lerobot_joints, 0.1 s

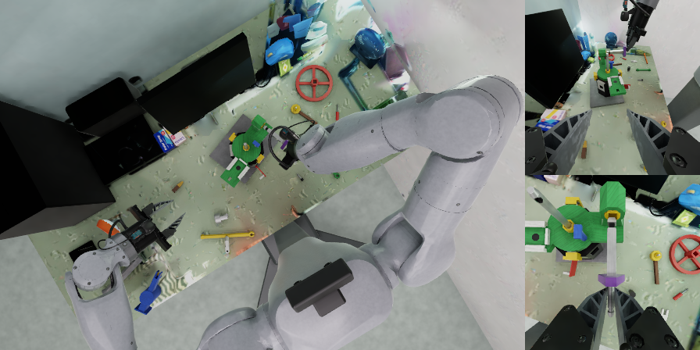R joints -132 65 108 -133 152 7 -25, 316 -133 181, 24 8 -97, 36 -93 1, 6. L joints -59 18 67 -108 -40 10 -70, 316 235 250, 18 -79 -58, -98 -21 0, 46. Camera 247 5 1154, 4 -2 -100, -50 -87 0
{"right_j1.pos": -131.8, "right_j2.pos": 64.5, "right_j3.pos": 108.4, "right_j4.pos": -133.2, "right_j5.pos": 152.4, "right_j6.pos": 6.5, "right_j7.pos": -25.0, "right_grip.pos": 8, "left_j1.pos": -59.3, "left_j2.pos": 18.4, "left_j3.pos": 66.6, "left_j4.pos": -108.3, "left_j5.pos": -39.5, "left_j6.pos": 9.6, "left_j7.pos": -70.0, "left_grip.pos": 56}

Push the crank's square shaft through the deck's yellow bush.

{"right_j1.pos": -132.1, "right_j2.pos": 64.8, "right_j3.pos": 108.8, "right_j4.pos": -132.4, "right_j5.pos": 152.6, "right_j6.pos": 6.9, "right_j7.pos": -25.0, "right_grip.pos": 0, "left_j1.pos": -59.3, "left_j2.pos": 18.4, "left_j3.pos": 66.6, "left_j4.pos": -108.3, "left_j5.pos": -39.5, "left_j6.pos": 9.6, "left_j7.pos": -70.0, "left_grip.pos": 57}
